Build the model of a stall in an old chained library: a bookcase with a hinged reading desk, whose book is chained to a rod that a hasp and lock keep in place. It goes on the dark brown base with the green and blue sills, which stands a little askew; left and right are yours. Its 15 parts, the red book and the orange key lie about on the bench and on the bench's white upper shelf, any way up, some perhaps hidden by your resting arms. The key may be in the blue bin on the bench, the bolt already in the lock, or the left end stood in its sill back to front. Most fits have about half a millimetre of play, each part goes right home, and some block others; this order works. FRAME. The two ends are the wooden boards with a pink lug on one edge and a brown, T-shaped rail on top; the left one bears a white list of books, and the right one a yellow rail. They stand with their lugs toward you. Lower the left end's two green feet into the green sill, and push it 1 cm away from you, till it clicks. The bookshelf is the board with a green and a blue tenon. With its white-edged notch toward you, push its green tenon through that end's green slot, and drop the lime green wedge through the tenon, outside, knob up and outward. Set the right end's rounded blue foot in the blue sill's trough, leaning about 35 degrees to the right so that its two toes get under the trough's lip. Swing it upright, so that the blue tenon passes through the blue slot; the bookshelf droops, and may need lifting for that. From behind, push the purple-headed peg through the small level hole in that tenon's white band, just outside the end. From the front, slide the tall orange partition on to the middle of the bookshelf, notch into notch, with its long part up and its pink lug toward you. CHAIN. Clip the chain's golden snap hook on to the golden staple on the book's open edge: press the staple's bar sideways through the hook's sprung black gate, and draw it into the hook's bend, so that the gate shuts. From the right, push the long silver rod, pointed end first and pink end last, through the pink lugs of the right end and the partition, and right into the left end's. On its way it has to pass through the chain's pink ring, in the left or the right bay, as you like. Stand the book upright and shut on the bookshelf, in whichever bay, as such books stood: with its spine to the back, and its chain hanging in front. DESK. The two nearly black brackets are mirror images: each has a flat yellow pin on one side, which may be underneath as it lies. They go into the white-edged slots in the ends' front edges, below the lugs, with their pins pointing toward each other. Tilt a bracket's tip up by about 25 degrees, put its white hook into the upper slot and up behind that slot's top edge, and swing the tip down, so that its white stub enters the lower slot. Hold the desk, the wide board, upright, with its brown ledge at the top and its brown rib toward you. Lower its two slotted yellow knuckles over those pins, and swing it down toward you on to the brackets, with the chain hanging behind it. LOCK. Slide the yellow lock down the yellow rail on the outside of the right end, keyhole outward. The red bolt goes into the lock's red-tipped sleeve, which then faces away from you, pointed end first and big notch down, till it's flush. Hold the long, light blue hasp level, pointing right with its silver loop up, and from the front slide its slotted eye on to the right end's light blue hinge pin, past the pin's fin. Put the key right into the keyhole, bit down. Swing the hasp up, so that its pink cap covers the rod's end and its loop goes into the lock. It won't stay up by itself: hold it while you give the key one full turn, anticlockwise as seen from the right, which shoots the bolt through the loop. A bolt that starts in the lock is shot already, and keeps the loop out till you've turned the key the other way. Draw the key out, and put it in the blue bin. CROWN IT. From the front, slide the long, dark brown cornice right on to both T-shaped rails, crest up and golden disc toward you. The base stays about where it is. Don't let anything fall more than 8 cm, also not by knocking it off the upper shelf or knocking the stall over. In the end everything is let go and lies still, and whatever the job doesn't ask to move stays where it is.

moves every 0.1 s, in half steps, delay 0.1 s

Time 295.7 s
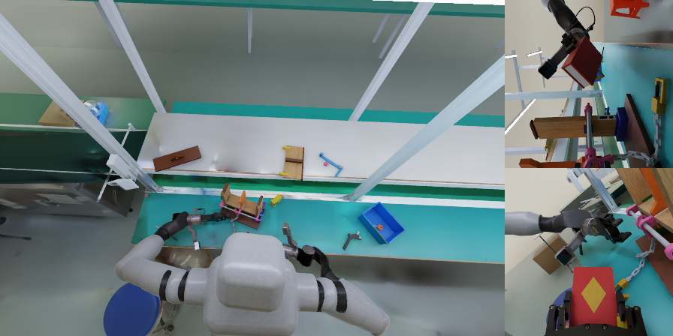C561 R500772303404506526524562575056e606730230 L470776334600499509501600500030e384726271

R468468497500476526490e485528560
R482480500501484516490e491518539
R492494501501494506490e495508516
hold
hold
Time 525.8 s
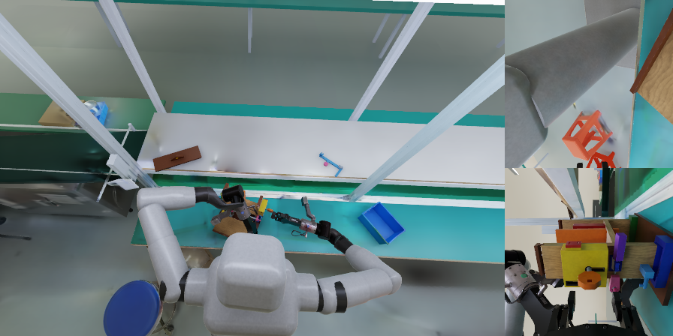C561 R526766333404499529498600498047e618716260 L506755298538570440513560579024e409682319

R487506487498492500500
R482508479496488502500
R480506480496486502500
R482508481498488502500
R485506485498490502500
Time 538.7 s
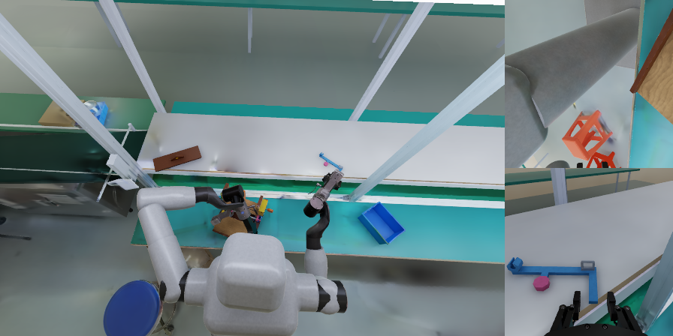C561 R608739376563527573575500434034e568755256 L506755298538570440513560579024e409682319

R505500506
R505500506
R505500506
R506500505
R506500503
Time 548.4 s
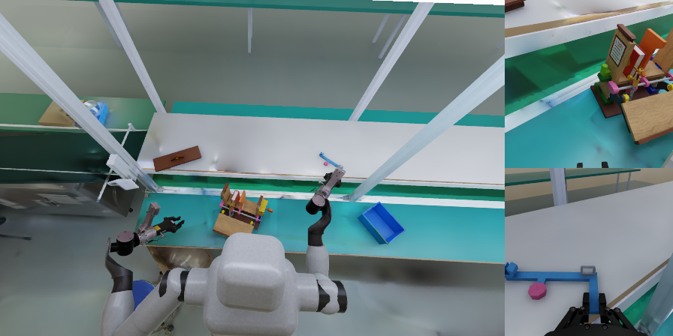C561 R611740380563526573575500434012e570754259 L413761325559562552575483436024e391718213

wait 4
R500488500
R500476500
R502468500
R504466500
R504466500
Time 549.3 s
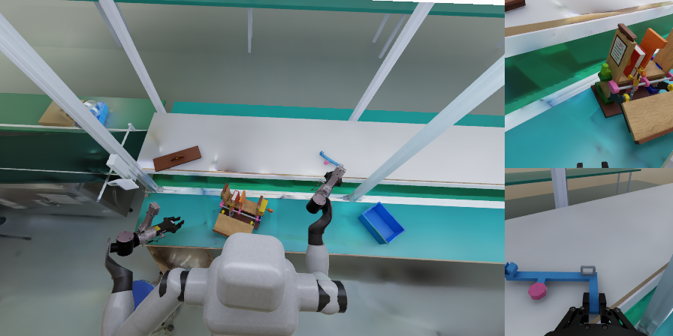C561 R610737380563527573576499435012e570754260 L413761325558562552575483437024e391718213

R502476500
R502488500
R504498500
R504498500
R504498500
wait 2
R498500500e500500498
R492506503504494502490e505502486
R484514505510486503490e511504467
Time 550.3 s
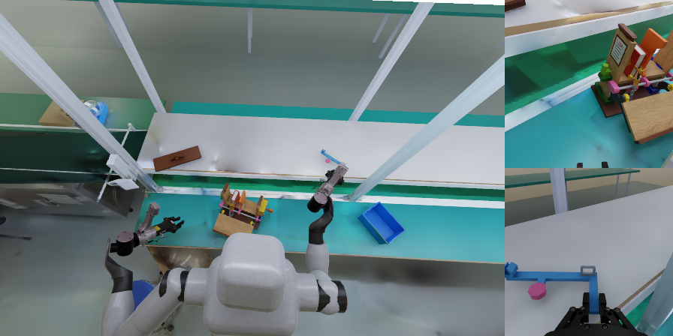C561 R610733380563526574576501435012e570753261 L413761325558562552575483437024e391718213

R478520502514480505490e517504446
R470522497518476504490e522502432
R461518491522470500490e527496421
R448514482522464498490e531490413
R439506471524460498490e532484409
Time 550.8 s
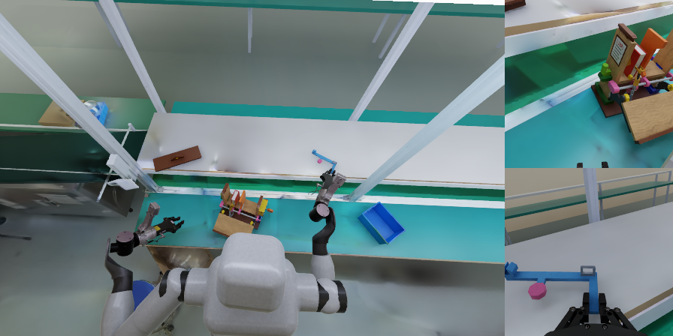C561 R601735381542512590589514456012e575753247 L413761325558562552575483437024e391718213

R428496460526458496490e532476407
R419490445524456494490e532468409
R412486433523454492490e532462411
R409482424525454492490e531456419
R411482417521456490490e530454427
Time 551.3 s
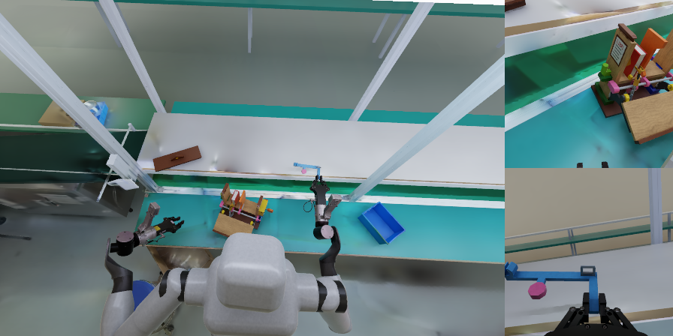C561 R579729369502485599599516501012e583746225 L413761325558562552575483437024e391718213

R416484415519462490490e527452437
R427484418517466492490e524456448
R437490427513470493490e518462458
R455494444509478493490e514470471
R475500466504488496490e509482483
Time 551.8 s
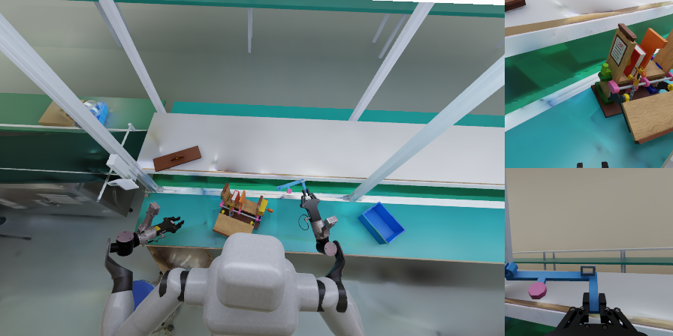C561 R560723349469469590594505534012e589736212 L413761325558562552575483437024e391718213

R491502487e503492492
R498500496
hold
hold
hold
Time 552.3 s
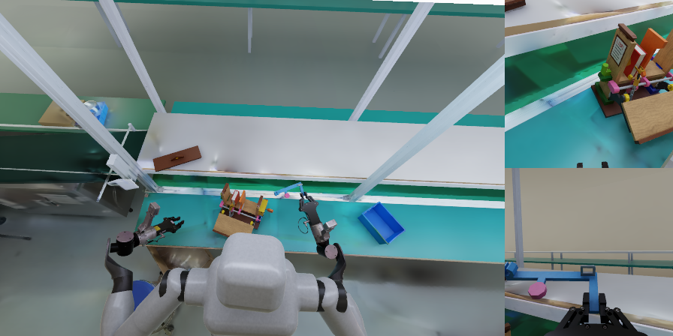C561 R558723346466468588593504537012e589733209 L413761325558562552575483437024e391718213

hold
R470544473495492494490e497490484
R405632402482470483490e490464449
R355696328470452479490e483440425
R379662334473460486490e486444437
R447574416484484497490e493472470
R490518479
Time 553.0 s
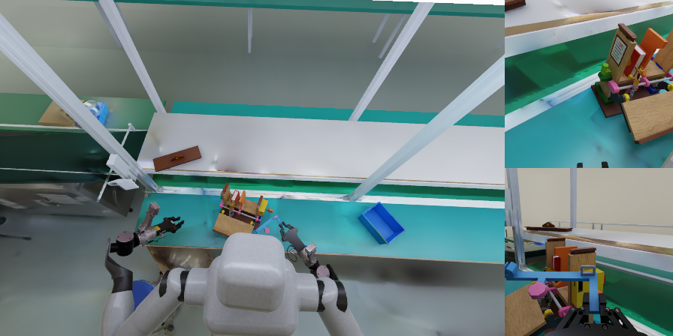C561 R534752318439486578579499561012e587725198 L413761325558562552575483437024e391718213

hold
hold
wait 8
L504500500502502500500e498500500
L514502501506508501500e498498502
L528504504512516505500e496498502
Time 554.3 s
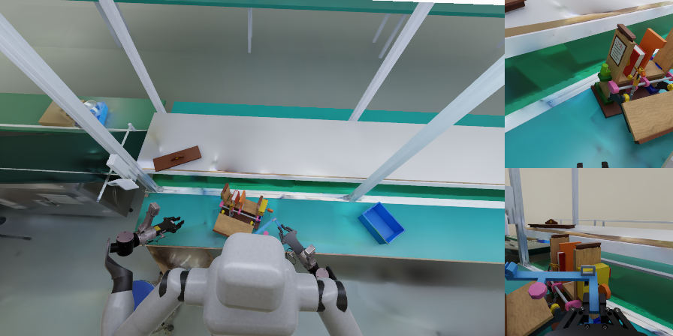C561 R533754317439487578579500561012e587724197 L413761325559561553575484435024e391717213

L544504502519524506500e494496505
L560502501525530508500e492494505
L570502496529534508500e492494505
L579498489531538505500e493494507
L587496480530540503500e491494507
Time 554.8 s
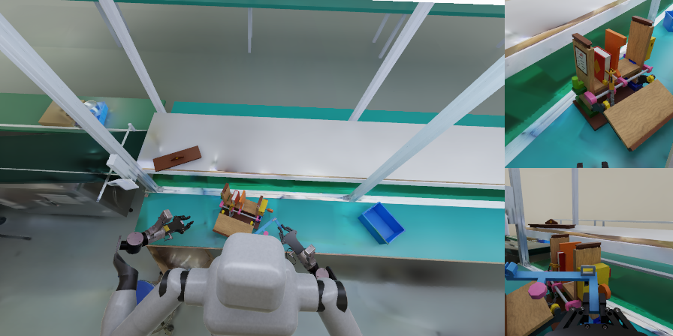C561 R533754317439487578579500561012e587724197 L426762325568554550557505418024e390716214

L590492472532540499500e491492507
L587488464532538497500e492492505
L581486459528536496500e492494505
L573484460526534494500e493496507
L561486463522528494500e493496507
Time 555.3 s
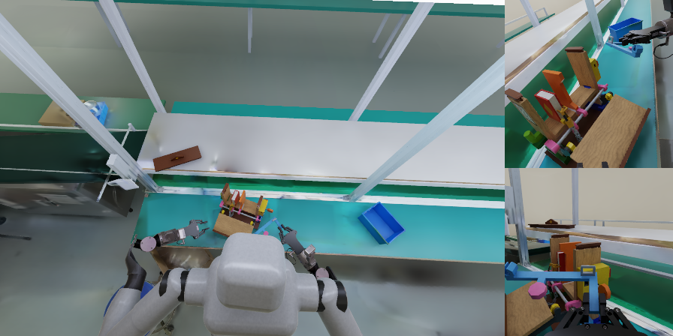C561 R533754317439487578579500561012e587724197 L447759317583541538527530408024e388715215

L546488470516520495500e494496505
L528492479510512497500e496498502
L511496491504506498500e498500502
L504498498
hold
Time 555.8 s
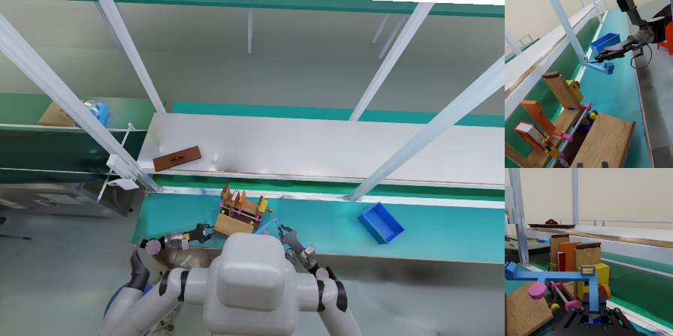C561 R533754317439487578579500561012e587724197 L455757312589535531516539409024e387714215

hold
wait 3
L504500502e500502502
L511500509506500501500e499508506
L520498520512502501500e499516516
L531494529516504499500e496526526
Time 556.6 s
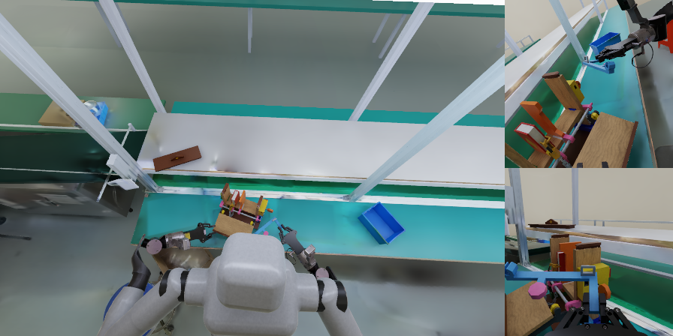C561 R533754317439487578579500561012e587724197 L456757313589534531516541410024e387716217

L539492537522506498500e497532536
L550488542526508500500e496534545
L558482545530510499500e495536553
L566474546536512499500e495536561
L574468544540514499500e496534569
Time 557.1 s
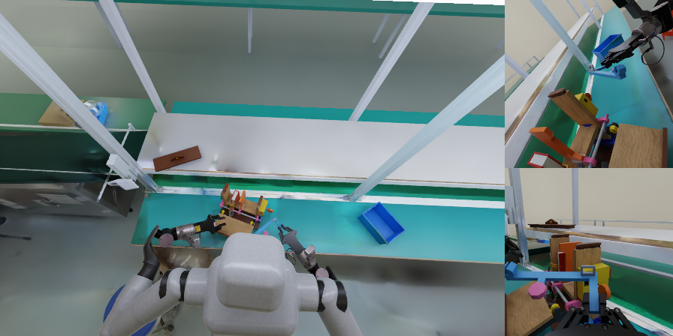C561 R533754317439487578579500561012e587724197 L468754324591526532510561421024e386724227

L579462535542518496500e494530575
L583460527544520498500e495526581
L582458517544522500500e495518585
L581456505546526500500e496510589
L578460495546530500500e494502591
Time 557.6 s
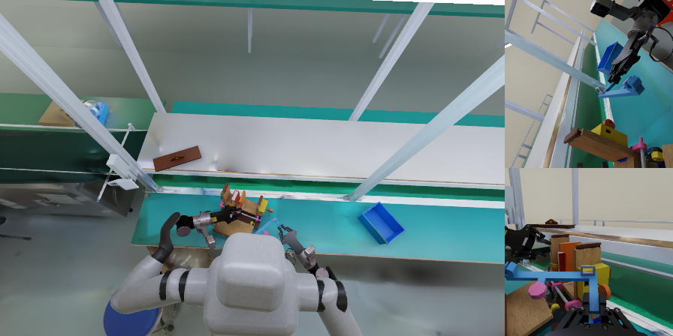C561 R533754317439487578579500561012e587724197 L489745330596514524500587451024e385730247

L571466484544532500500e496492591
L560474475543532504500e493482585
L549486466541534506500e493474579
L537494461539534507500e494470573
L523504462535532507500e494464567
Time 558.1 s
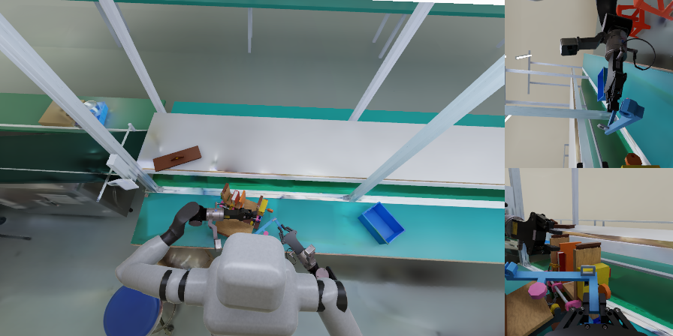C561 R533754317439487578579500561012e587724197 L505739324599511499489599490024e383726268

L511510463531532509500e495460559
L501518466527530512500e495460553
L491520471523528512500e496460545
L484524475519524512500e495460537
L480522482515520511500e494464529
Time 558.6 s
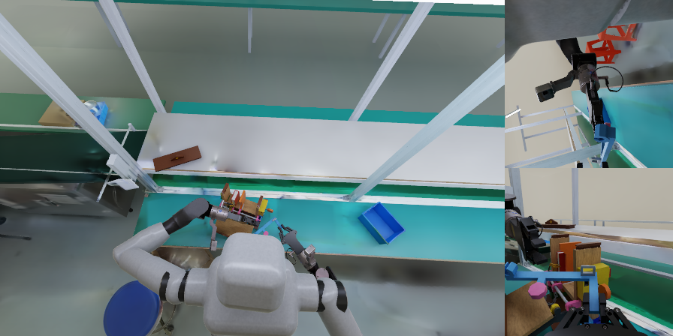C561 R533754317439487578579500561012e587724197 L506743314594523476481596519024e382717281

L481520484513518511500e496470522
L481518490511514509500e498474518
L485512493507510507500e497480512
L490508499502504504500e499488506
L496502500e500496502
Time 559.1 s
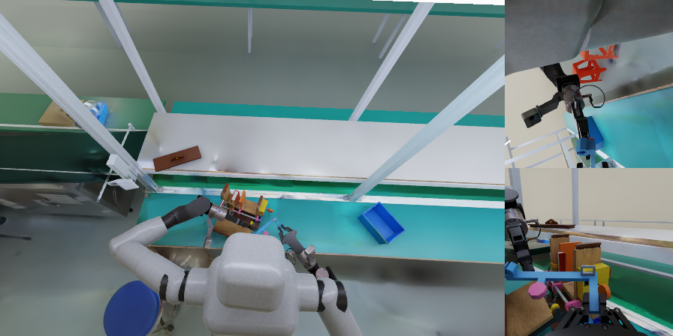C561 R533754317439487578579500561012e587724197 L502747310589532467477593530024e381710286

hold
hold
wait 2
L508502497500500500495
L514504495500500500495
L515504491
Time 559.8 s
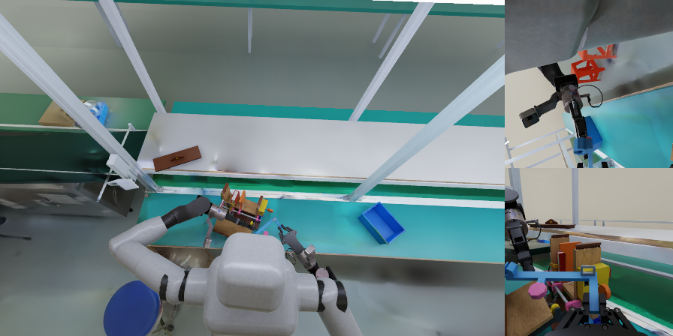C561 R533754317439487578579500561012e587724197 L502748311589533468477592530022e381710286

L515504491
L513504491
L513502491e503494512
L511502493e503490512
L509500493
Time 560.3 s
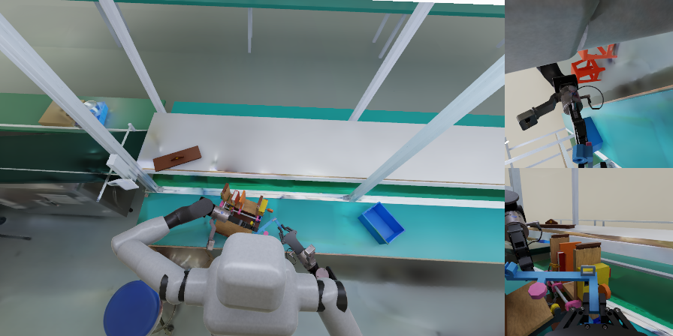C561 R533754317439487578579500561012e587724197 L505750309589533467477592530020e382711288

L509500493
L510500495
L510500495
L510502495
L511502493
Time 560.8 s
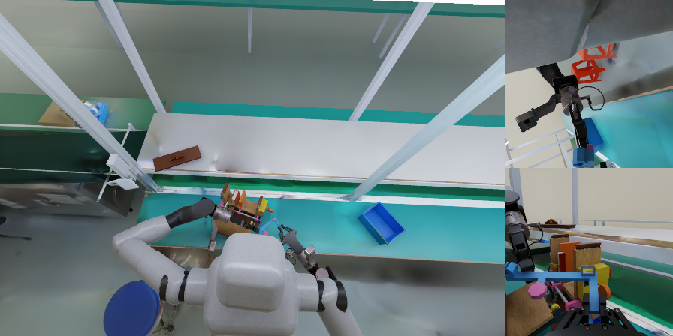C561 R533754317439487578579500561012e587724197 L506750309589533467477592530020e383711289

L511502493
L509502491
L509502493
L509502493e503494510
L507502493e503492510
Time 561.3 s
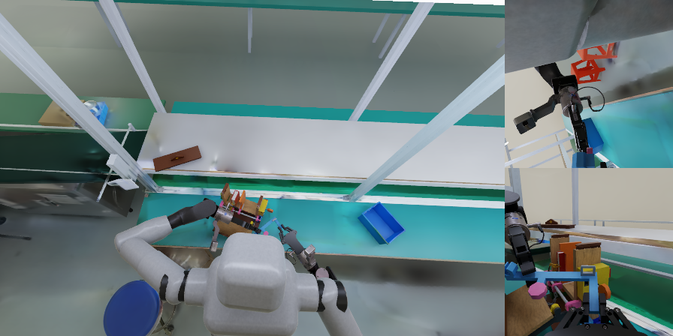C561 R533754317439487578579500561012e587724197 L508751308589533467477592530020e384711290

L504500496
L504498498
L504496498
L504498498
hold
